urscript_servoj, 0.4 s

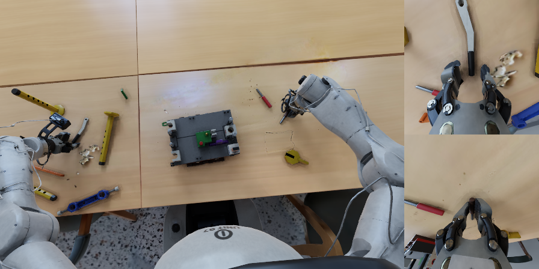R joints -12 -47 -7 -55 30 48 46, 497 -381 15, 6 -5 -100, -64 -76 0, 12. L joints 34 -40 -29 -24 51 -57 -17, 443 579 15, 29 -20 -94, -58 -82 0, 43. Camera 238 32 909, 20 -2 -98, -9 -100 0
servoj([-0.2021, -0.8245, -0.1225, -0.9606, 0.5191, 0.8307, 0.7978]) # right
rq_move(230) # right
servoj([0.5992, -0.6945, -0.5055, -0.4262, 0.8961, -0.9964, -0.3006]) # left
rq_move(163) # left

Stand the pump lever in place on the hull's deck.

rq_move(255) # right
servoj([0.5770, -0.7055, -0.4551, -0.4074, 0.8769, -0.9984, -0.2927]) # left
rq_move(255) # left
